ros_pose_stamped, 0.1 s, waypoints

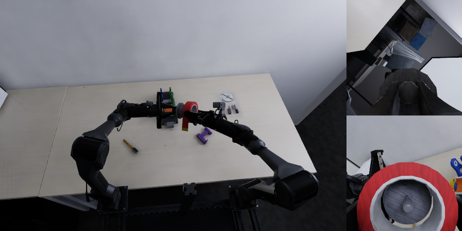R 290 -65 299, 56 81 -16, 52 -50 -69, 92. L 326 11 273, 15 -97 -21, 69 -5 72, 19. Camera -173 20 1005, 54 0 -84, -2 -100 -1
right_pose: {position: {x: 0.2897, y: -0.0646, z: 0.2992}, orientation: {x: -0.759, y: -0.071, z: -0.418, w: 0.494}}
right_gripper: {position: 0.0919}
left_pose: {position: {x: 0.3260, y: 0.0108, z: 0.2727}, orientation: {x: 0.700, y: 0.336, z: -0.183, w: 0.603}}
left_gripper: {position: 0.0188}

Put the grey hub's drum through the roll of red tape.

right_pose: {position: {x: 0.2911, y: -0.0607, z: 0.2978}, orientation: {x: -0.757, y: -0.074, z: -0.423, w: 0.493}}
right_gripper: {position: 0.0511}
left_pose: {position: {x: 0.3255, y: 0.0115, z: 0.2732}, orientation: {x: 0.698, y: 0.333, z: -0.180, w: 0.607}}
left_gripper: {position: 0.0000}
